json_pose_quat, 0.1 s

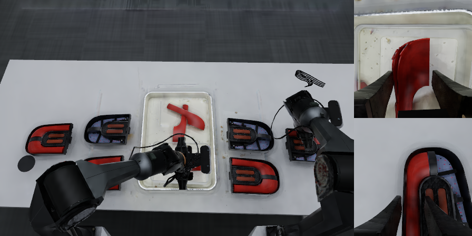R 319 -417 89, 2 -49 -87, -100 6 -6, 31. L 227 -29 36, 20 -28 -94, -98 0 -21, 54. Camera 1 -2 856, 43 1 -90, 0 -100 -2
{"right": {"position": [0.319, -0.417, 0.089], "rotation": [0.161, 0.658, -0.710, 0.193], "gripper": 0.031}, "left": {"position": [0.227, -0.029, 0.036], "rotation": [0.024, 0.687, -0.705, 0.174], "gripper": 0.054}}

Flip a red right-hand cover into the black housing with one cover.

{"right": {"gripper": 0.032}, "left": {"rotation": [0.024, 0.687, -0.705, 0.173], "gripper": 0.053}}
